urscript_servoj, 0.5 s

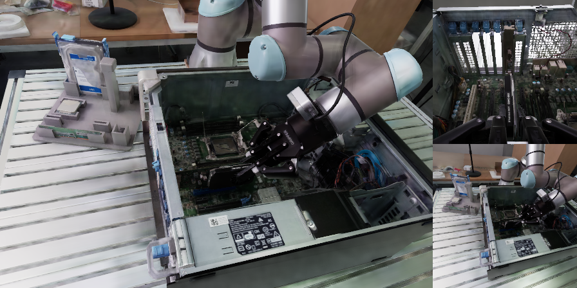R joints 88 -72 128 -148 -139 -89, 453 -88 96, -1 -76 -65, -100 5 -4, 16. Camera 737 -292 512, -62 30 -72, 30 94 13
servoj([1.5281, -1.2550, 2.2270, -2.5843, -2.4311, -1.5592])
rq_move(210)

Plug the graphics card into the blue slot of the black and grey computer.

servoj([1.5272, -1.2515, 2.2349, -2.5972, -2.4311, -1.5606])
rq_move(255)
